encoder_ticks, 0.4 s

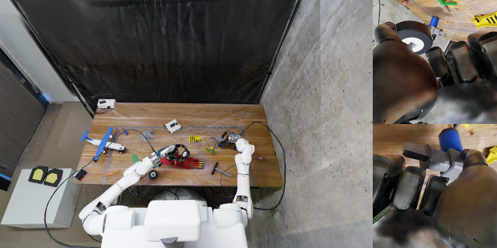R joints -49 -24 11 -102 -46 -14 54, 585 -321 107, 3 49 -87, -86 45 22, 27, tips -27 -143 238, -27 -181 240, -7 -144 142, 13 -146 138, 32 -150 128. L joints 53 49 35 -116 -2 -6 -8, 434 -43 191, -19 -88 -44, 98 -20 -1, 60, tips -39 135 234, -41 209 235, -12 152 144, 5 158 133, 24 162 123. Camera -106 -29 1373, 55 -2 -83, -2 -100 2
1491,1771,2177,889,1528,1885,2665,27,-27,-143,238,-27,-181,240,-7,-144,142,13,-146,138,32,-150,128,2646,2605,2447,728,2028,1977,1959,60,-39,135,234,-41,209,235,-12,152,144,5,158,133,24,162,123

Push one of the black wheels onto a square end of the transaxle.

1446,1797,2218,891,1623,1987,2640,0,-27,-143,238,-27,-181,240,-7,-144,142,13,-146,138,32,-150,128,2646,2538,2437,804,1989,1951,2011,17,-39,135,234,-41,209,235,-12,152,144,5,158,133,24,162,123
